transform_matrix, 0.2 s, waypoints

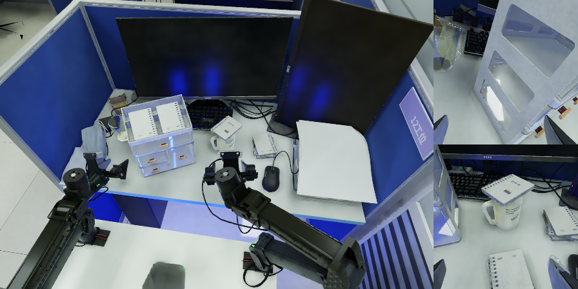R 244 -153 193, 90 20 -38, 21 -98 1, 89. L 238 261 128, 95 -24 -22, -15 -92 36, 89. Camera -257 -193 929, 62 10 -78, 15 -99 0
right matrix: 0.368 0.214 0.905 0.244 0.086 -0.977 0.196 -0.153 0.926 0.006 -0.378 0.193; gripper: 0.089
left matrix: 0.284 -0.147 0.948 0.238 0.311 -0.920 -0.236 0.261 0.907 0.362 -0.215 0.128; gripper: 0.089

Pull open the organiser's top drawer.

right matrix: 0.428 0.342 0.837 0.245 0.167 -0.940 0.298 -0.092 0.888 0.012 -0.459 0.213
left matrix: 0.265 -0.110 0.958 0.240 0.315 -0.929 -0.193 0.270 0.912 0.353 -0.211 0.129
